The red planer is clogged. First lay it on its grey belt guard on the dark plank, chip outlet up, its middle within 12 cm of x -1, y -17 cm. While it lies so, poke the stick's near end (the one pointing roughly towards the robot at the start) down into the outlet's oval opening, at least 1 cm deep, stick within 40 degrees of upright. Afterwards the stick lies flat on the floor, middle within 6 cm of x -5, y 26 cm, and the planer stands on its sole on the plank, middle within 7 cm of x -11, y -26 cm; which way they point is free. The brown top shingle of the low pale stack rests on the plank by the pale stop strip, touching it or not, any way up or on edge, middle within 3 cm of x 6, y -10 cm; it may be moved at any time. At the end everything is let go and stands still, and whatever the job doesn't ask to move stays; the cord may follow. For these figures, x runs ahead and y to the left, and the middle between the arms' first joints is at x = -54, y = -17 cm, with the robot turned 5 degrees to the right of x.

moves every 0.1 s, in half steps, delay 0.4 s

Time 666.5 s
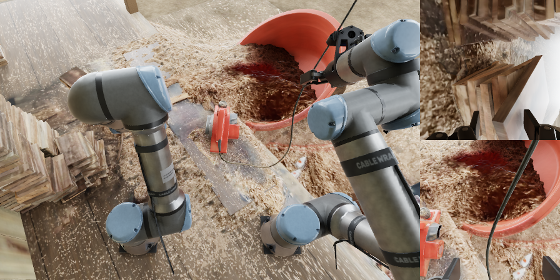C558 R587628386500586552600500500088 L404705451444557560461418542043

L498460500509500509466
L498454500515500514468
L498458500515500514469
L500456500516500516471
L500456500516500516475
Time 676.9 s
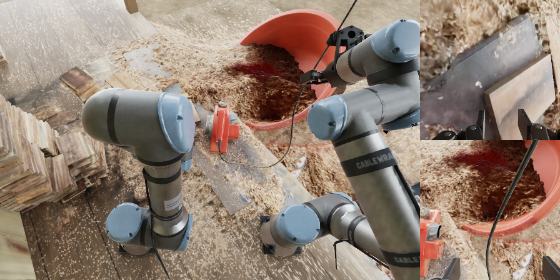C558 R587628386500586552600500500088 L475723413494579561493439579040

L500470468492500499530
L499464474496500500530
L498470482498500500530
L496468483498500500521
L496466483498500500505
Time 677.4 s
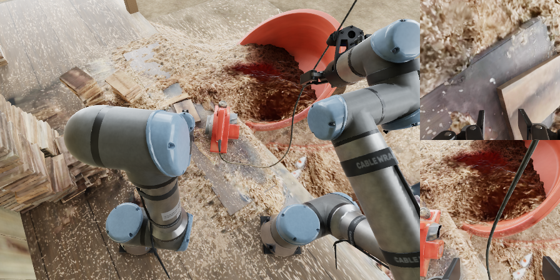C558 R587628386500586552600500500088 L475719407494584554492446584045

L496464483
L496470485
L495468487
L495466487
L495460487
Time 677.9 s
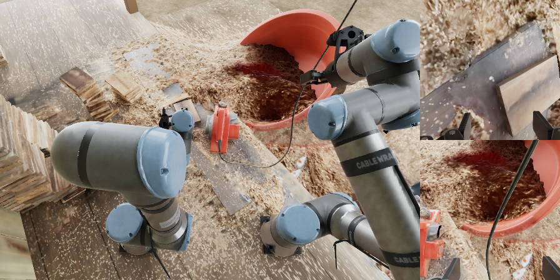C558 R587628386500586552600500500088 L475713405494584553492447584071

L495468489
L495466489
L495464487
L495460487
L497468490
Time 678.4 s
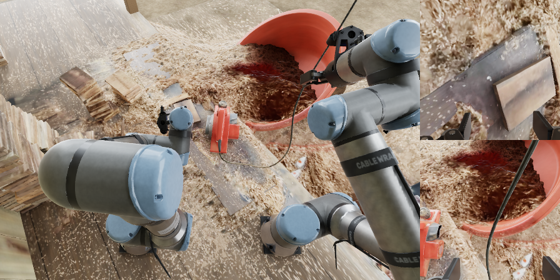C558 R587628386500586552600500500088 L474708403494585553492447584071

L497478492
L498488496
L498494498
hold
hold
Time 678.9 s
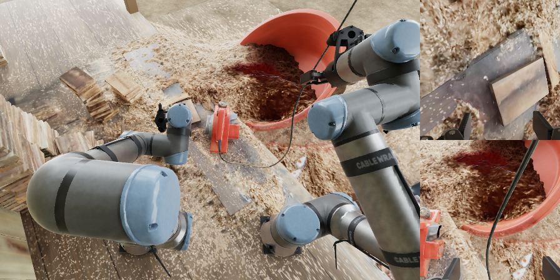C558 R587628386500586552600500500088 L474703402494585553492447584071

hold
hold
hold
hold
hold
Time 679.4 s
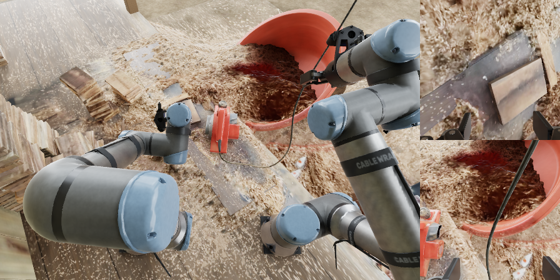C558 R587628386500586552600500500088 L474702401494585553492447584071

hold
hold
hold
hold
hold
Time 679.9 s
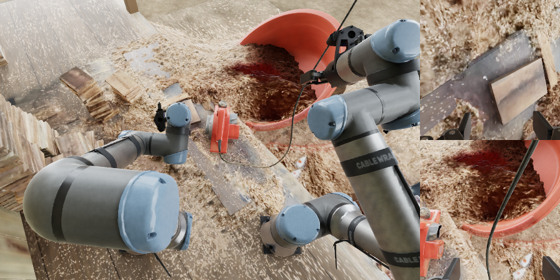C558 R587628386500586552600500500088 L474703401495585553492447584071

hold
hold
hold
hold
hold
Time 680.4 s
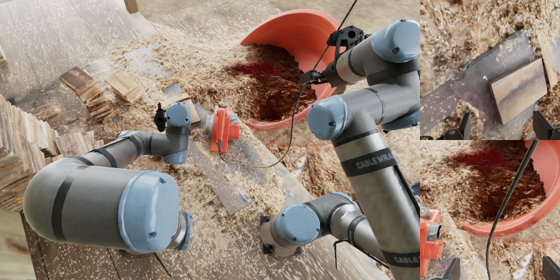C558 R587628386500586552600500500088 L474703401495585553492447584071

done
